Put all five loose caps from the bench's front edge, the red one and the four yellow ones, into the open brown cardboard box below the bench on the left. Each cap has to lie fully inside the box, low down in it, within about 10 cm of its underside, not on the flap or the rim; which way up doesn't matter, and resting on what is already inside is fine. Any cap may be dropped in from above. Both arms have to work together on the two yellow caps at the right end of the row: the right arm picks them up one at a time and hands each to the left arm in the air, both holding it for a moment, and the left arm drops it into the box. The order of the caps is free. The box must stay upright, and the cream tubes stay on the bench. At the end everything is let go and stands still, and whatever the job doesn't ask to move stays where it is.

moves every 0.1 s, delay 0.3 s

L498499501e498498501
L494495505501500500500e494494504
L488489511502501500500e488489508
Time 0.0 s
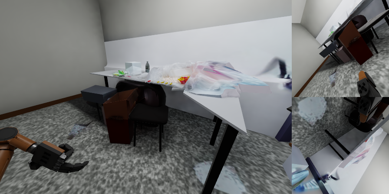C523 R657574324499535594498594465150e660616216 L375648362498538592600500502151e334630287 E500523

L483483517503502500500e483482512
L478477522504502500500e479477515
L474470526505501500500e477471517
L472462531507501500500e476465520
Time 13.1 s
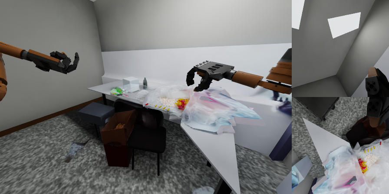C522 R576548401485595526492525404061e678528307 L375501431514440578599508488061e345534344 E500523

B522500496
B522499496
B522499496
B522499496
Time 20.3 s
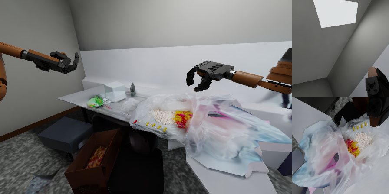C522 R577543400485595526492525404061e679524305 L376496430514440578599508488061e347529342 E500523

B522499496
B522500496
B522500496
B522500496
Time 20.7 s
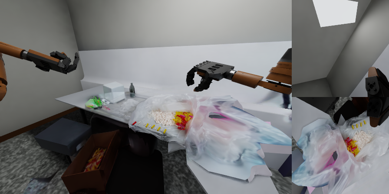C523 R573546401484595526492525404061e676527307 L371499430514440579599508489061e343532343 E500523

B522499496
B522499496
B522499496
B522499496
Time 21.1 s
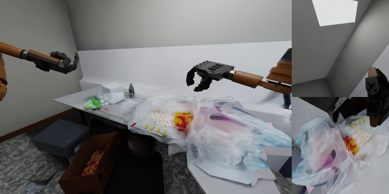C522 R576543397485595526492525404061e678524303 L375496428514440578599508488061e345529340 E500523

B522499496
B522499496
B522499496
B522499496
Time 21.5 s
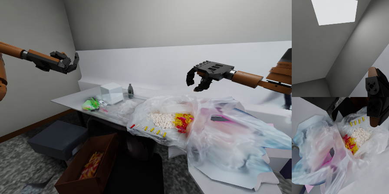C522 R576541400484595526493525403061e679522306 L374494428513440579599508489061e346527340 E500523

B517499497
B512499498
B507499498
hold
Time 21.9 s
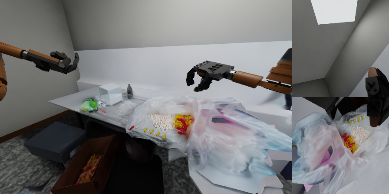C522 R576545397484595526493525404061e679525303 L374497426514440579599508489061e346530338 E500523

hold
hold
hold
hold
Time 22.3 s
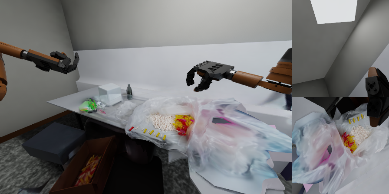C522 R573542403484595526493525403061e676523309 L371495431513440579599508489061e343528343 E500523

R499501502500501499500e497498501
R498505508500503496500e492495506
R496511515501505494500e484493513
R492516521501507492500e475492519
R488521525502509490500e466492526
R482525526502509490500e459495531
